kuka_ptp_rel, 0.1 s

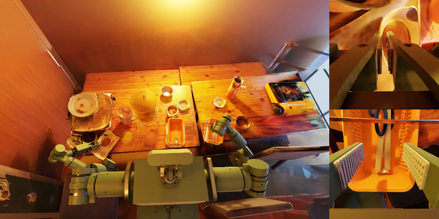R joints 134 -77 52 110 35 -131 -115, 385 -382 106, 15 -9 -98, -26 -96 5, 53. L joints -101 -91 32 -114 -41 123 3, 351 512 36, 49 -51 -71, 32 -65 68, 5. Camera -119 22 1366, 49 -1 -87, -4 -100 -1

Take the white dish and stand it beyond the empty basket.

R: PTP_REL {A1 0.82, A2 -0.79, A3 1.04, A4 0.48, A5 1.00, A6 -1.24, A7 0.52}
R: GRIP(54.2)
L: GRIP(0.0)
